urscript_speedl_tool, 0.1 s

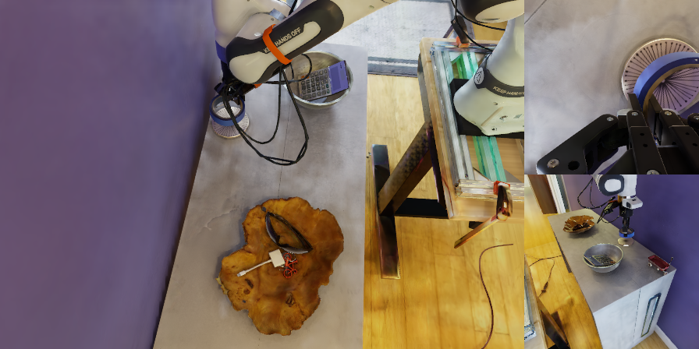R -58 822 647, 0 100 -1, -76 -1 -65, 12. Camera 899, 0 89 45, 100 0 0

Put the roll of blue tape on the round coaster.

speedl(in_tool([0.000, 0.002, 0.005, 0.00, 0.00, 0.00]), a=5)
rq_move(255)
